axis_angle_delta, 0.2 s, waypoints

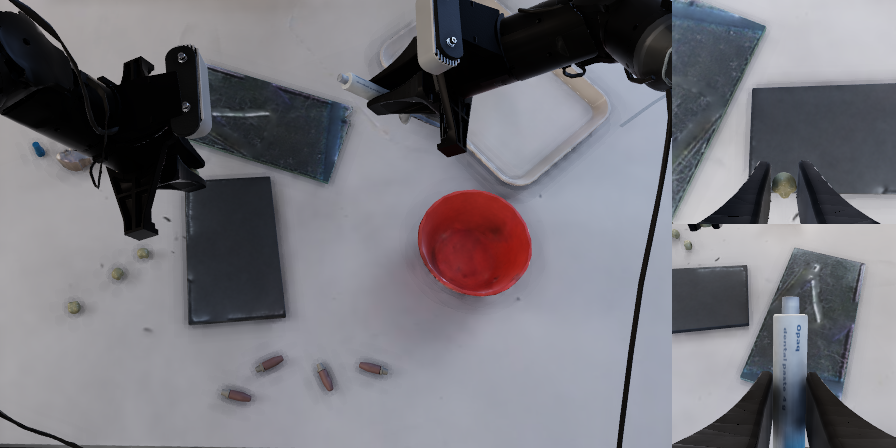R 407 -68 113, 2 77 -63, 100 0 4, 16. L 326 114 88, 11 -48 -87, -99 -12 -6, 15. Camera 4 8 704, 41 -5 -91, 2 -100 6

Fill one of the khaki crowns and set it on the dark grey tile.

right position: 0.0 0.0 0.0; rotation: -0.06 1.00 -0.07 0.1; gripper: 0.0
left position: 1.5 -2.9 1.8; rotation: -0.97 -0.22 -0.09 6.6; gripper: 0.0
